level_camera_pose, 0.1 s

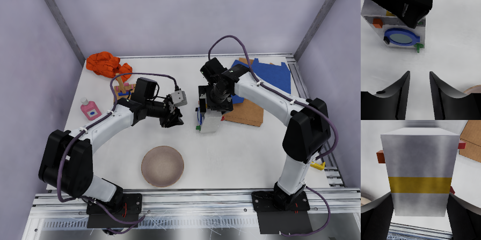R 111 728 459, -12 95 30, 99 10 10, 70. L -13 713 420, 85 51 15, 17 0 -99, 29. Camera 855, -2 86 50, 100 2 0
R528682365488595530599510510070 L497678355585551515517500401029

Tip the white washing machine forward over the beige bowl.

R529675363460588526592536518028 L497678355585551514517500401030
